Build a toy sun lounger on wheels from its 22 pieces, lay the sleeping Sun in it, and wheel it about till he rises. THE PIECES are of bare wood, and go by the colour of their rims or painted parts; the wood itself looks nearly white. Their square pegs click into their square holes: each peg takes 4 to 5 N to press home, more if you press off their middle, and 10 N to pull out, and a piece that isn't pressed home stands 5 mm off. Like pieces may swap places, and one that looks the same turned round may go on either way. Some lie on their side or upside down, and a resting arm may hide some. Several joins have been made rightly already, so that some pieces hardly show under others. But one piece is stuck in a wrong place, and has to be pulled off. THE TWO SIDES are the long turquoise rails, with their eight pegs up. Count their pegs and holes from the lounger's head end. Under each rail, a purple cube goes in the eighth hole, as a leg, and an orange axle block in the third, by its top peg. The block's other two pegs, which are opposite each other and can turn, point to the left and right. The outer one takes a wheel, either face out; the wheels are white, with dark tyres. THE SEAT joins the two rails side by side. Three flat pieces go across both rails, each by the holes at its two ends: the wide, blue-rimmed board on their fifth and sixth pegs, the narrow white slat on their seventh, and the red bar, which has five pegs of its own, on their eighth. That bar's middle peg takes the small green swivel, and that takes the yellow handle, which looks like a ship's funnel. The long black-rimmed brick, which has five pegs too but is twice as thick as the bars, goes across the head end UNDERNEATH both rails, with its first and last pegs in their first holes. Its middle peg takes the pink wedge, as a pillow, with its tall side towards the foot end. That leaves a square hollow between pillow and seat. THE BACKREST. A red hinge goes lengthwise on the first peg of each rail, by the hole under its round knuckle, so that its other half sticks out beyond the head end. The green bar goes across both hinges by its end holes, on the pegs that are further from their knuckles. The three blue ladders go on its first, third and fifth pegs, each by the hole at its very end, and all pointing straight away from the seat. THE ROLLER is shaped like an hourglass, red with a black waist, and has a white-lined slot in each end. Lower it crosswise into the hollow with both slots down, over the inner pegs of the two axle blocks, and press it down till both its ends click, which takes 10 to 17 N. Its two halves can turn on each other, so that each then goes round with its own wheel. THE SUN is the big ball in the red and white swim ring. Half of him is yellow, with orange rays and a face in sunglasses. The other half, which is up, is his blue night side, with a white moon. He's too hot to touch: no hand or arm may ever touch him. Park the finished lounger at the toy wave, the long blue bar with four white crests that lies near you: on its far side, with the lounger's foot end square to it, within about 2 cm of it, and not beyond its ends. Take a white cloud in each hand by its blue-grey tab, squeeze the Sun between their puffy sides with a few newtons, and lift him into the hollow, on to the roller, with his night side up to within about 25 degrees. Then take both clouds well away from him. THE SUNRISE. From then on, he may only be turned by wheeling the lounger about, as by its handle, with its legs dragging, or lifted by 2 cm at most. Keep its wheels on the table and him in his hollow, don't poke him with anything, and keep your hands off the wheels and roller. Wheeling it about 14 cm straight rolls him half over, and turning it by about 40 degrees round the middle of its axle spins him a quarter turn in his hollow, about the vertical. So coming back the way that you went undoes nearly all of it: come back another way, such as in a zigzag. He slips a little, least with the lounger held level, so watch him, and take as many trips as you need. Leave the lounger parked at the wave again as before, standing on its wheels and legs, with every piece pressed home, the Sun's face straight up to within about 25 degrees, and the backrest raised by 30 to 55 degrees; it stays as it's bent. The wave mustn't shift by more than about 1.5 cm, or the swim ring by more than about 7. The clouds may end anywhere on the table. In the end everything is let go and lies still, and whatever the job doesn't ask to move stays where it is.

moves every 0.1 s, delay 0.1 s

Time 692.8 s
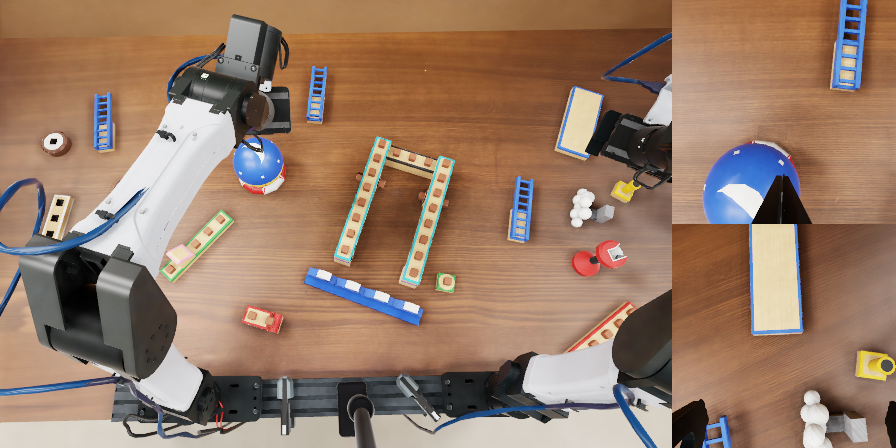C572 R618661341521585547591500459088 L468657353499587550600499503000

R505510527500498500500 L471484486502496500500
R506510531 L470486482501496500500
R508514538 L462486479501495500500
R504513528 L471485484502496499500
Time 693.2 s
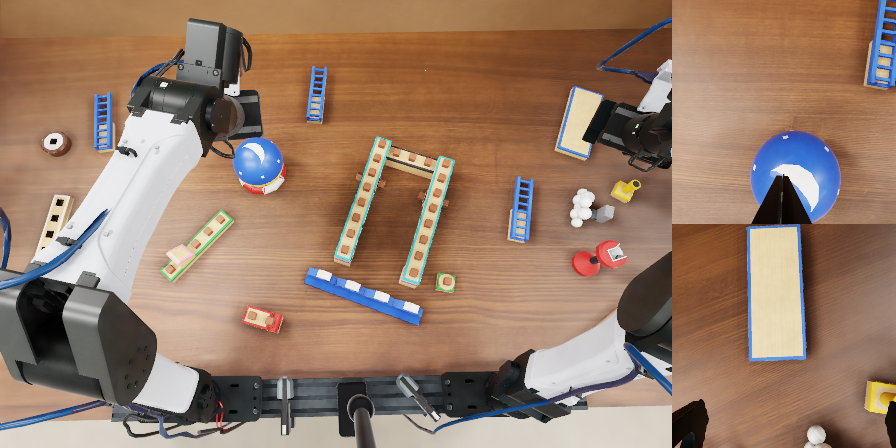C572 R621668350520586547591500460088 L455654348495586550599500510000

R503514526500498499500 L473486482502496499500
R504514529 L472489478501496499500
R506519535 L465489474500495500500
R503517525 L474489481501496500500
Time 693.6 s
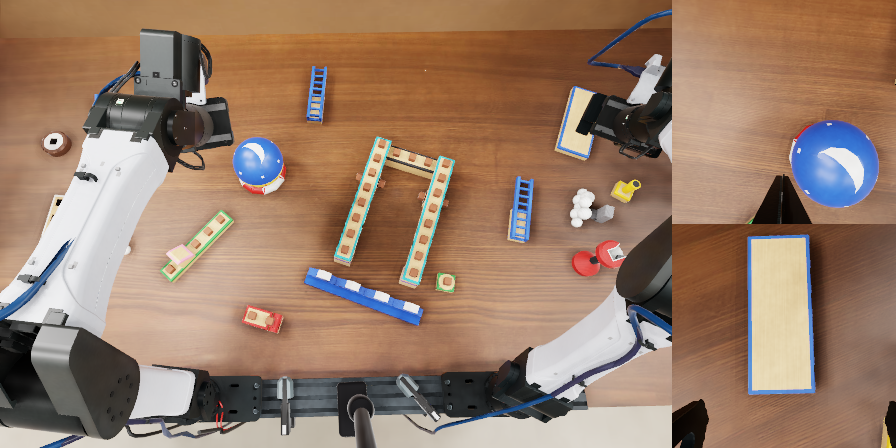C572 R623673357520586547592500461088 L446652343493586551599499515000

R503517522500498500500 L477490480502496500500
R504514523 L476493475501496499500
R505516527 L469492470501494499500
R501514520 L477490478502496500500
